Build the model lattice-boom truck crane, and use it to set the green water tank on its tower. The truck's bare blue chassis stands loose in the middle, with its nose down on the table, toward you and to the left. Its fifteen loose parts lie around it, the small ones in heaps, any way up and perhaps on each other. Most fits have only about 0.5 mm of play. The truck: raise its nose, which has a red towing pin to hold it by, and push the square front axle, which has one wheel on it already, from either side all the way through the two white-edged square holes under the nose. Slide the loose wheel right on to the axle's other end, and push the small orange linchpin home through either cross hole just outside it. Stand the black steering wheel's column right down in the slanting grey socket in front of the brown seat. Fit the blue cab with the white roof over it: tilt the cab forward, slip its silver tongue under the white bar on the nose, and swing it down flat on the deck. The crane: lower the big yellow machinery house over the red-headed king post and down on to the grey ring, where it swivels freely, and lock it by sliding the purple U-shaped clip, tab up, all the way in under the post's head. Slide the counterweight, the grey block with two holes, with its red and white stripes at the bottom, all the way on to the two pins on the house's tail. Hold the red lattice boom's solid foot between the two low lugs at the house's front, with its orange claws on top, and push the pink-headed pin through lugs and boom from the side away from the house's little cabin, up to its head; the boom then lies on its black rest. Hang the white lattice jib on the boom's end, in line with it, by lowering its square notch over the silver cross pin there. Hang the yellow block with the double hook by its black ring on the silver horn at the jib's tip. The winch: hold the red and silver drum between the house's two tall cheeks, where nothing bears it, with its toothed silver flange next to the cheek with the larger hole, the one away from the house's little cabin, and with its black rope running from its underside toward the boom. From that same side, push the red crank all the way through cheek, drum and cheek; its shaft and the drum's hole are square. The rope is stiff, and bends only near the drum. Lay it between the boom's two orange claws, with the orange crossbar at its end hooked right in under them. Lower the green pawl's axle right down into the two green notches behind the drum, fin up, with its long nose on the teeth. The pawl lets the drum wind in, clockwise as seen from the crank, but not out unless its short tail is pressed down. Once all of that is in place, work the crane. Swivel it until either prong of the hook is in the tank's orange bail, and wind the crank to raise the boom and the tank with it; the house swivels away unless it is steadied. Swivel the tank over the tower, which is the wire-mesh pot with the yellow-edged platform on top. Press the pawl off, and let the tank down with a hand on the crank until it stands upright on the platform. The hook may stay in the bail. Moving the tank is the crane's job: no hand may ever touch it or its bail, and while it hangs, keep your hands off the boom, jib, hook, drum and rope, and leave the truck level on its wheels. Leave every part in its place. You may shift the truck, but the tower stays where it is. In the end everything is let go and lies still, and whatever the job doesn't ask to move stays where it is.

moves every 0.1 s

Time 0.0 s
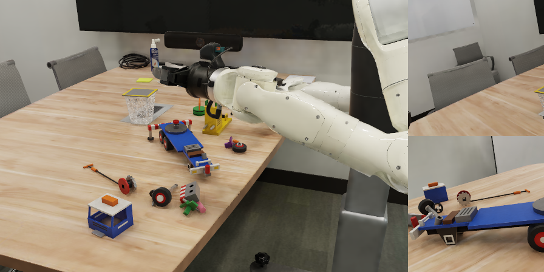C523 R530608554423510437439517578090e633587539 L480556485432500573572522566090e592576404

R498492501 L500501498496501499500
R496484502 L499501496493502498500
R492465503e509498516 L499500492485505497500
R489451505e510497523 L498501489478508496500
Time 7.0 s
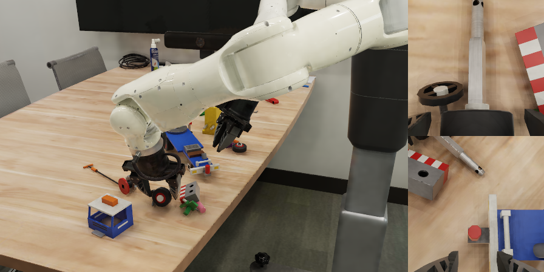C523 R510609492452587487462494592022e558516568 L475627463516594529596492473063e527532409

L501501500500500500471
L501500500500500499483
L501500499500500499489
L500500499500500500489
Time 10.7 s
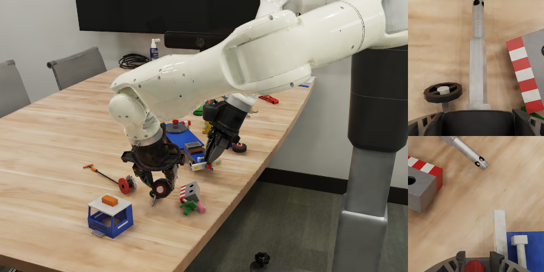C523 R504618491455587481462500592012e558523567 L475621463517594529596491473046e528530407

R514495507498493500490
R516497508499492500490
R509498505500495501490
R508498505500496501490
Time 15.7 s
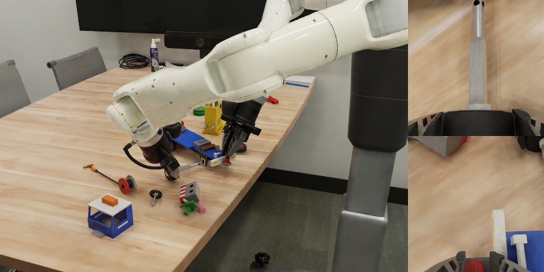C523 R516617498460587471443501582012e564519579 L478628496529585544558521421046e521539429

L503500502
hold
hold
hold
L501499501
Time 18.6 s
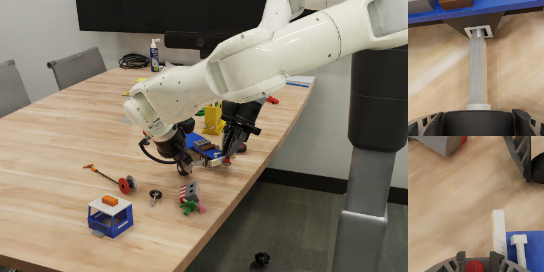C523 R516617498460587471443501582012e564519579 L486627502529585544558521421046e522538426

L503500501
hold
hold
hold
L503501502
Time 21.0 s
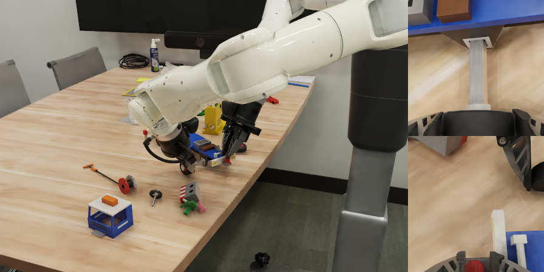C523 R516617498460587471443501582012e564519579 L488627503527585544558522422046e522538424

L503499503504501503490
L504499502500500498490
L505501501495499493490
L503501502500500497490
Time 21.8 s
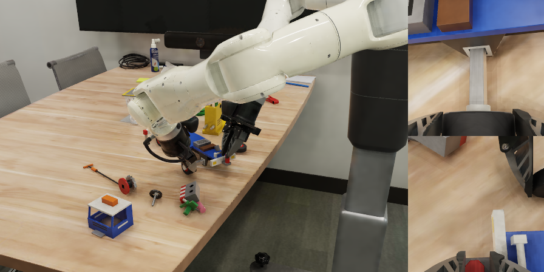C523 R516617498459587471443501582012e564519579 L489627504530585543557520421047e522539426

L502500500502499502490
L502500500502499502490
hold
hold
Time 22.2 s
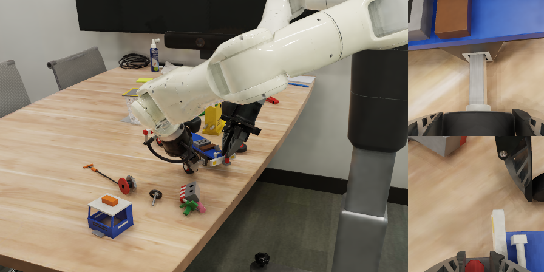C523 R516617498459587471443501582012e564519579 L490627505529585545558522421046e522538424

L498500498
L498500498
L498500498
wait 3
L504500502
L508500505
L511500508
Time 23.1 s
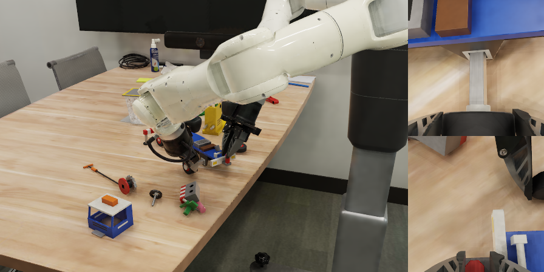C523 R516617498460587471443501582012e564519579 L490627505527586544559522422046e522538424

L514500510
L512500509
L510500508
L510500508
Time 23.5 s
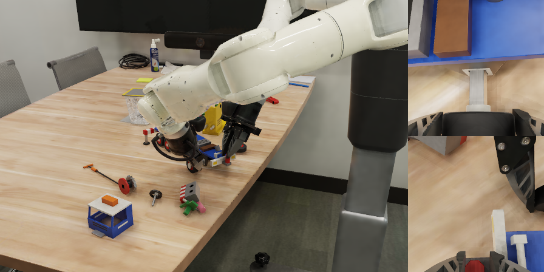C523 R516617498460587471443501582012e564519579 L493627507527585544558522422047e522538424

L511499508
L510499507
L509500507
L511500508
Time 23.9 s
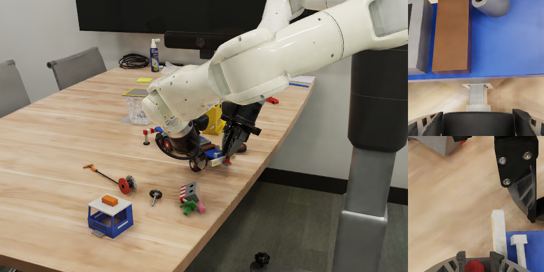C523 R516617498460587471443501582012e564519579 L495627508527586544558522422046e522538423

L510499508
L507499505
L504500504
L504500503
L504499503
L503499503
L503500503
L503500503
L503499502
L503500502
L503500502
L503499502
L503499502
L503500502
L502500502
L502500502
L503499503502500502490
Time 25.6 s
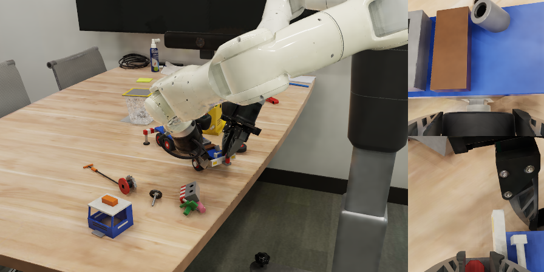C523 R516617498460587471443501582012e564519579 L497627510528585545558522422046e522538423

L503498503503500504490
L502499500499499500490
L502500499494499494490
L501501500499500497490
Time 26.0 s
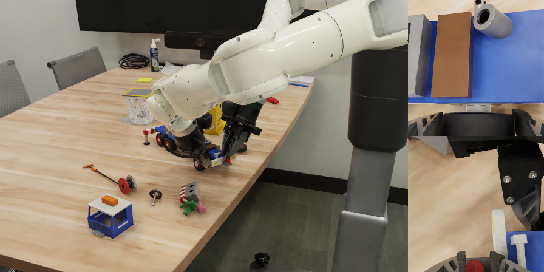C523 R516617498460587470443502582012e564519579 L498627510528586543559520422046e522538424

R498499501 L499501502507501503490
R498499501 L499500502502502501490
L499499502494502497490
L499499501496501499490
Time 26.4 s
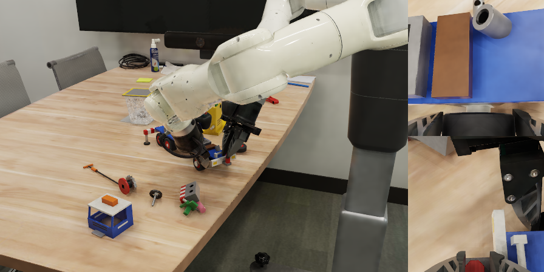C523 R516617498460587471443501582012e564519579 L498627510530585542558519421046e522539425

L500500501502499502490
L500500500503499502490
hold
hold
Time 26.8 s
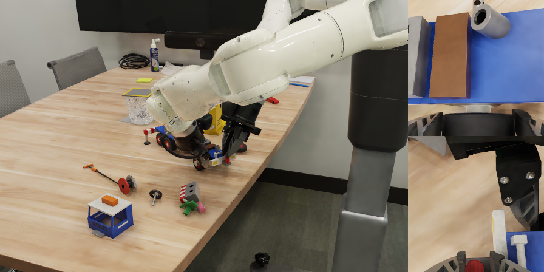C523 R516617498460587471443501582012e564519579 L498627510528585545558522421046e522539423

hold
R500500500500500500514
R500500500500500500508
R501501500500500500505
R504504501
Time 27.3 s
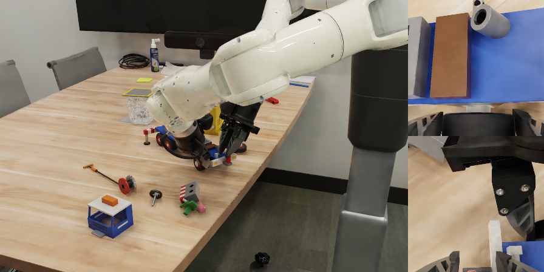C523 R515616498459586470443501582020e564519579 L498627510528585545558522421047e522539423

R504504501
R503502501
R502501500
hold
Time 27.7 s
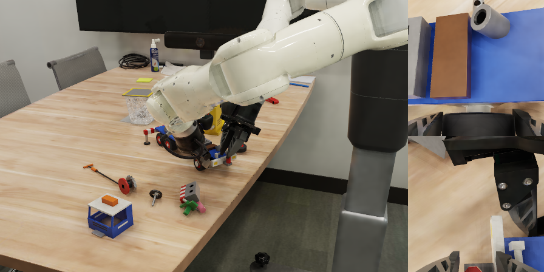C523 R516617498459586470443501582020e564519579 L498627510528585545558522421047e522539423

R506489504
R512476508
R511473510502497501500
R510477511504495502500
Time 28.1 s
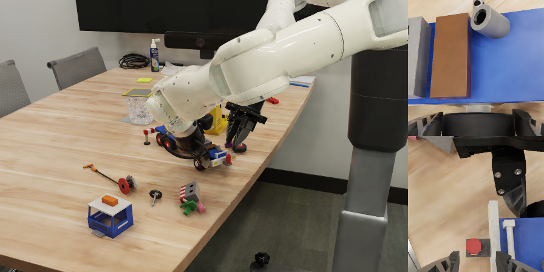C523 R520610501460587471442500581020e567514583 L498627510528585545558522421046e522539423

R508488513510488504500
R506498516515482505500
R506503515517480506500e497488495
R506504516518479506500e497490494
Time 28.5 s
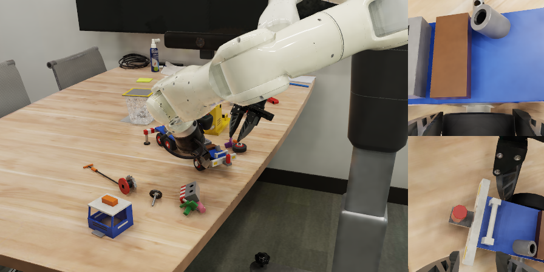C523 R522608507459589479426481564020e568507582 L498627510528585545558522421046e522539423

R507505515518478505540
R506505516518478504540
R507506516518478503528
R506506516518478503509
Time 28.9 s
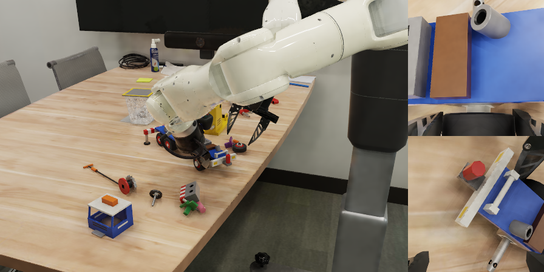C523 R525611514459591491411462525061e565500576 L498627510528585545558522421046e522539423

R506505517518478503500
R506505517519478502500
R506505517519478500500
R506505517519478500500
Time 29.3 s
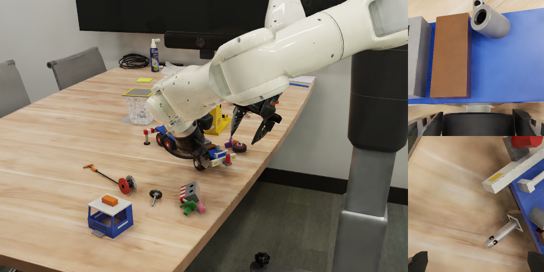C523 R528613521458591501410459485061e562492566 L498627510528585545558522421046e522539423

R505505519519478500500
R507506518519478498500
R506505518519478498500e494483455
R505505517519478497500e496487455
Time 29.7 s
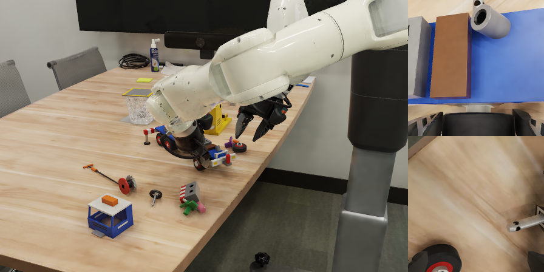C523 R531616528458590512421470447061e559486550 L498627510528585545558522421046e522539423

R505505518519479497500
R504504517518480497500
R505504515516482496500
R504503513513485496500e498503485
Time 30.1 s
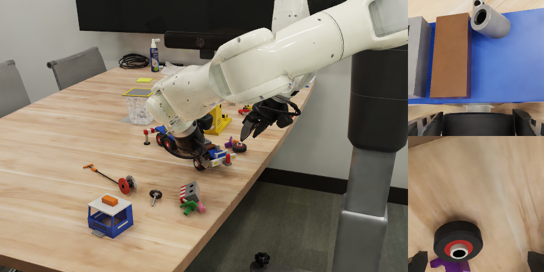C523 R533617534457588522439490422061e559485535 L498627510528585545558522421046e522539423

R503502510510488498500e497505498
R503503507508491498500
R503503504506494498500
R500501503504496499500e498504507
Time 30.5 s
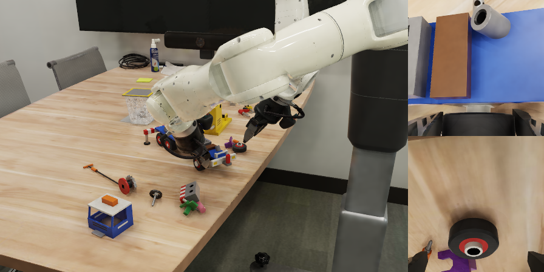C523 R534618537457586527448500414061e558486533 L498627510528585545558522421046e522539423

R499500502e498503512
hold
R499500498
hold
hold
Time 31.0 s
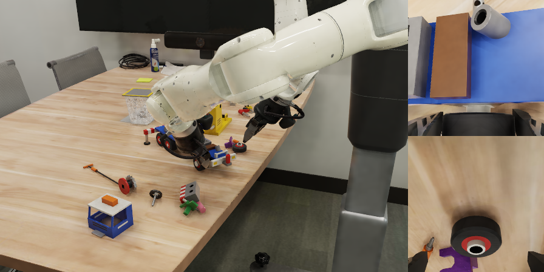C523 R534618538457586527449501414062e557487536 L498627510528585545558522421046e522539423

hold
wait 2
R495510503
R490518505499500500500
R490519506e493520516
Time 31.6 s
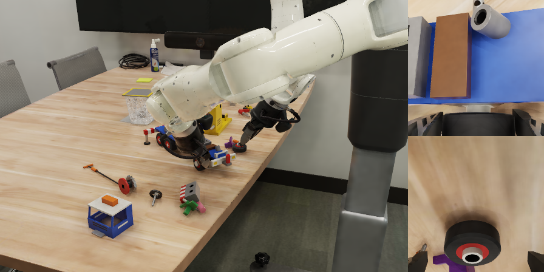C523 R531623538456586526449500414062e556491537 L498627510528585545558522421046e522539423

R493516506e494517518
R496514505
R496511504
R497507503
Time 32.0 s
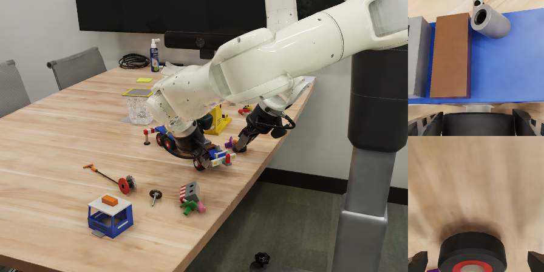C523 R528627540457586526449500414062e554496541 L498627510528585545558522421046e522539423

R498506502e499507512
R498506501e499508513
R498506501
R498505501
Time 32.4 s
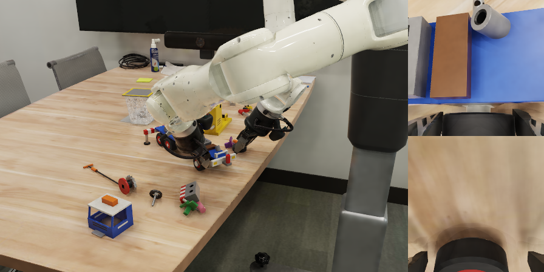C523 R527629541456586526449500414062e554499544 L498627510528585545558522421046e522539423

R499505502
R499505502
R499504501e500504509
R500502501499500500472e500503509
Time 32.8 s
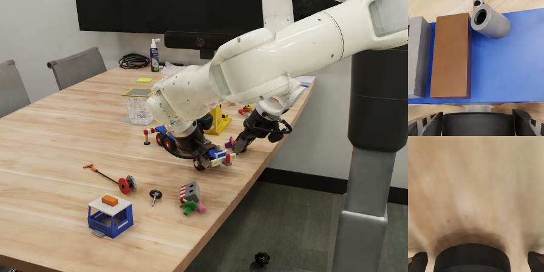C523 R527631541456586526449500414056e553501545 L498627510528585545558522421046e522539423

R500501500499501500472
R501500500500500499484
R501500500500500499489
R501500500500500500489
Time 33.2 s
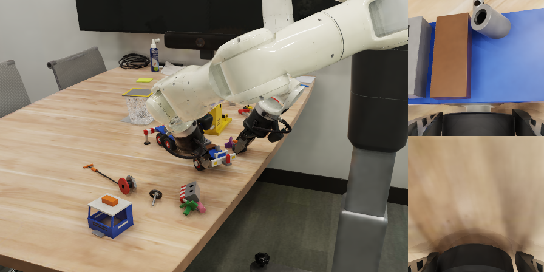C523 R527631541457586526449500414046e554501546 L498627510528585545558522421046e522539423

R500500500500500500489
hold
hold
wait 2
R500489500498501501490
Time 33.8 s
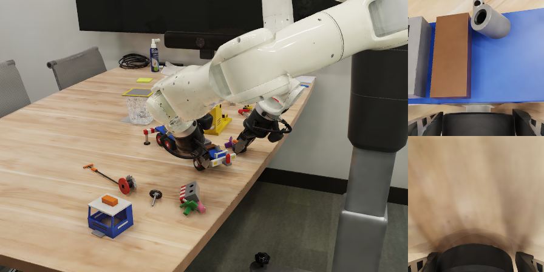C523 R527630541457587525449500414046e554500547 L498627510528585545558522421046e522539423

R500477499497502501490
R499482498490509505490
R498493495483515508490
R501501495479518507490
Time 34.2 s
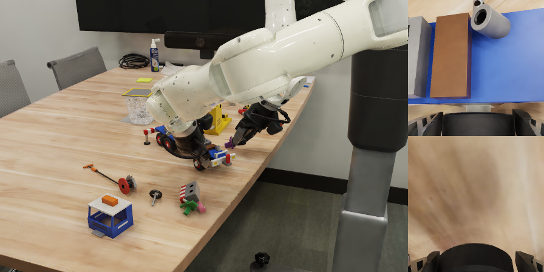C523 R526625540454587519440485422045e557497557 L498627510528585545558522421046e522539423

R501502494478518508490
R501502495478518508490
R502503494478518506490
R500502495478518505490
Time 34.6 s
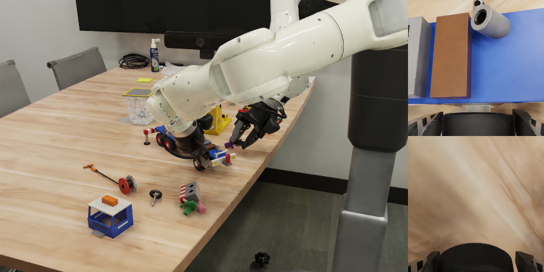C523 R525625537446584502425453453045e566508580 L498627510528585545558522421046e522539423

R500502495477518505490
R501502495477517504490
R501502495477517503490
R500502495476517502490
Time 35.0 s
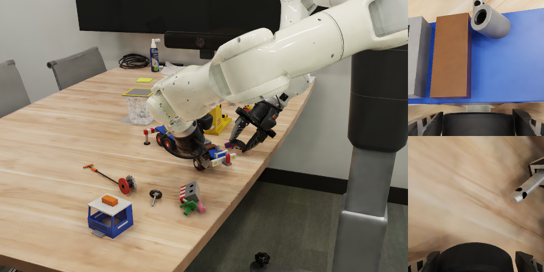C523 R525626534440579487421439492045e579518594 L498627510528585545558522421046e522539423

R499502496476516502490
R498502498476516501490
R499502498476516499490
R499502499476515498490
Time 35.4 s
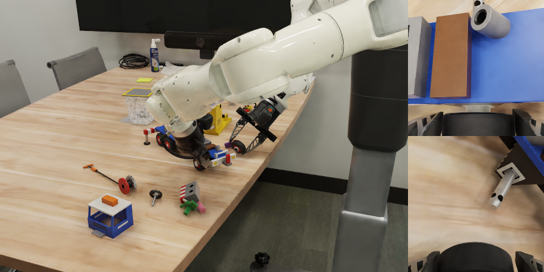C523 R525626532436572473423444531045e591526600 L498627510528585545558522421046e522539423

R499501498475514498490e529519510
R498502499476514497490e527518508
R499503498475513496490
R499502497475512496490
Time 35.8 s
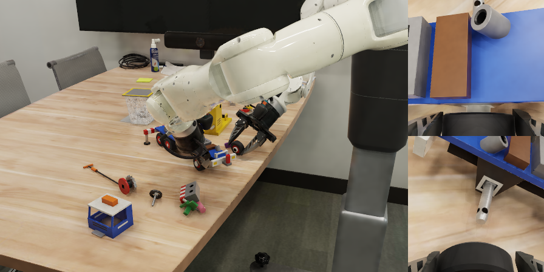C523 R524626529433562459430466563045e600533603 L498627510528585545558522421046e522539423

R499503500476512495490
R499503499476511494490
R499503499477510495490
R497503498484507497490
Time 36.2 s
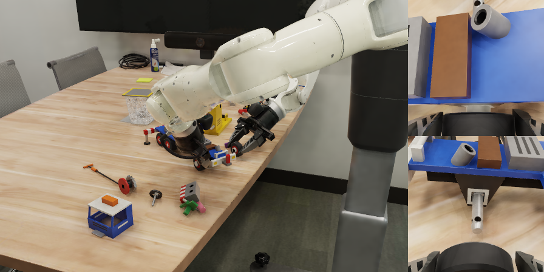C523 R523627528430551450439495579045e603537603 L498627510528585545558522421046e522539423

R496503498491505497490
R494500495496502499490e501508498
R494500495e500506498
R496501497
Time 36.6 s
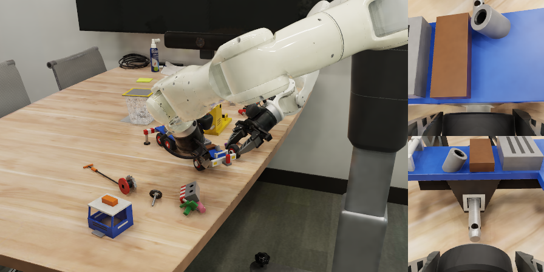C523 R521627526430549449442501581045e603540602 L498627510528585545558522421046e522539423

R497500498
hold
hold
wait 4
R500501501503499496490
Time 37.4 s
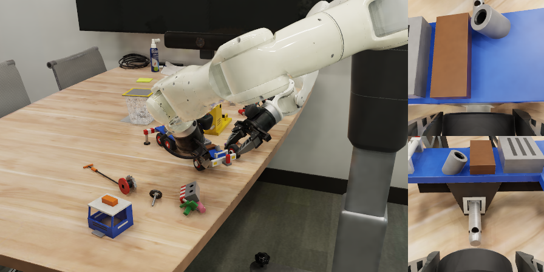C523 R521627526430550449442501581046e603540602 L498627510528585545558522421046e522539423

R500501501506498491490
R498501500504499494490
R497500498
R497500497
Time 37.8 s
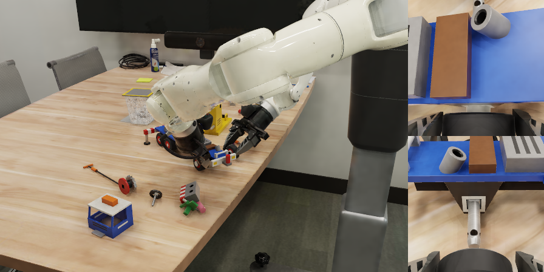C523 R520627526434557451441501580046e601538602 L498627510528585545558522421046e522539423

R497500498
R499500499
hold
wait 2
R498501498
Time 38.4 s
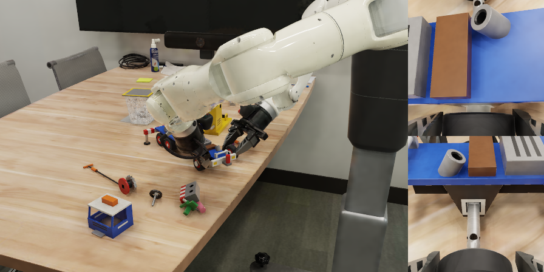C523 R519627525434557451441501580046e600538602 L498627510528585545558522421046e522539423

R497501497
R496501497
R496501498
R496501498
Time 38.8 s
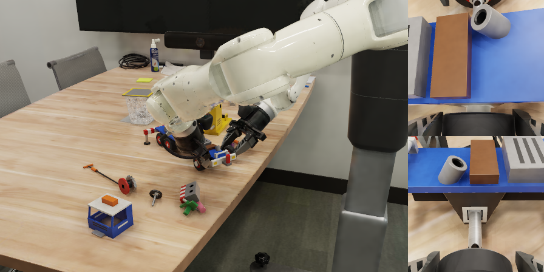C523 R518627524434557451440501580046e599539601 L498627510528585545558522421046e522539423

R496501498
R498501499
hold
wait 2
R497501498
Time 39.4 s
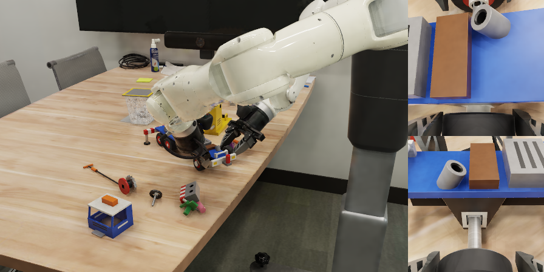C523 R516627523434557451440501580046e598539601 L498627510528585545558522421046e522539423

R494501496
R492500494
R491500494
R494500496 L503500502
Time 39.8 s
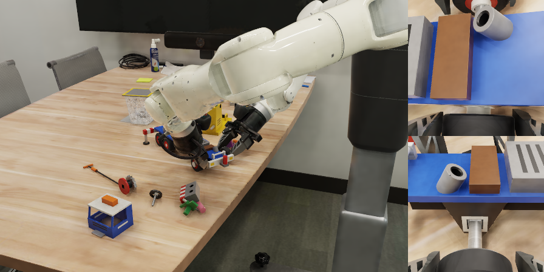C523 R514627521435557451441502580046e596540599 L496627509527586544558522422046e522538423

R494500496 L506500503
R493500496 L507500504
R492500495 L507500504
R493500496 L508500504
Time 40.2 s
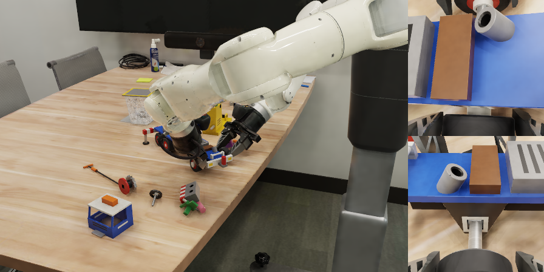C523 R513627521435558451441502580046e595540599 L495627509526586544559522422046e522538423

R492500495 L509500504
R491500494 L509500505
R490500494 L510500505
R489499494 L510500505
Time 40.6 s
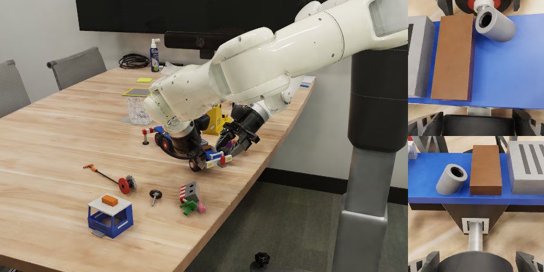C523 R512628519435558451441502580046e594540598 L495627509526586544559523422046e523538423

R490499494 L510500505
R497498499 L508500504
R498498499 L508500504
R498498499 L508500504
R498498499 L508500504
R498498499 L508500504
R498498499 L508500504
R498498499 L508500504
R498498499 L508500504
R498498499 L508500504
R498498499 L508500504
R498498499 L508500504
R498498499 L508500504
R499499500 L505500503
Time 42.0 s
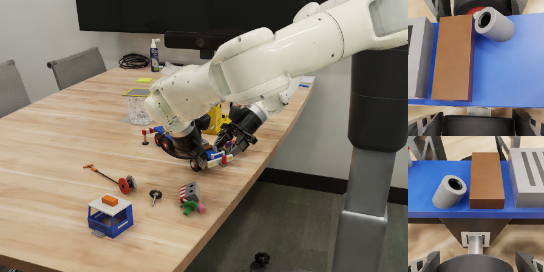C523 R511628519435558451441501580046e592541597 L496627509526586545559522422046e522538423

L503500502500501499490
R500500500500501500490 L502500501500500500490
L501500501
R500500500494500496490
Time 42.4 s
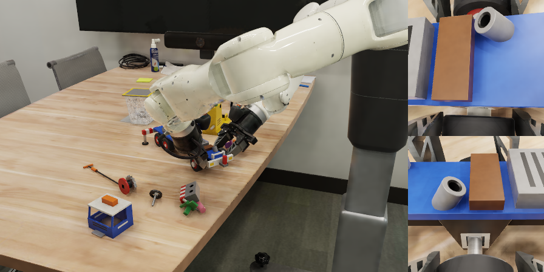C523 R511628519435558450441504581046e592541597 L496627509526586544559522422046e522538423

R500500499488500492490
R499500500498500499490
R499500500510500507490
R499500500514500509490
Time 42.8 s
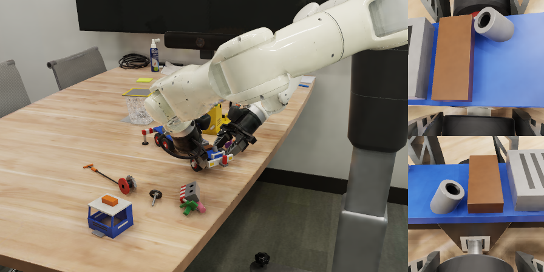C523 R510628518434558452441500581046e592541597 L496627509526586545559522422046e522538423

R499500500514500509490
R499500499502500501490
R499500498490500493490
R499500499492500495490e506504502
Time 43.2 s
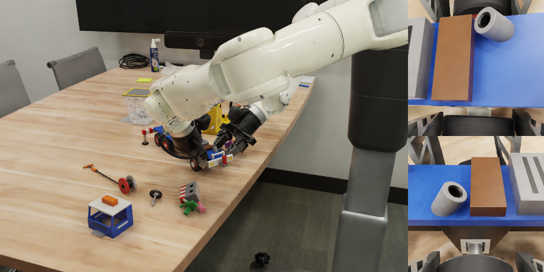C523 R510628518434558453442500581046e591541597 L496627509526586545559522422046e522538423

Re505504501
hold
hold
hold
R499500499495499497490
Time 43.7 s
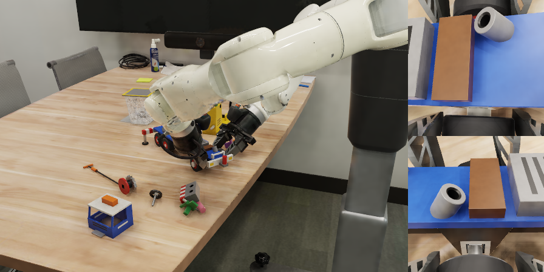C523 R509628518435557451442503581046e592542597 L496627509526586544559522422046e522538423

R498500498490499493490
R497500498498500499490
R496500498509500506490
R496500498510500507490
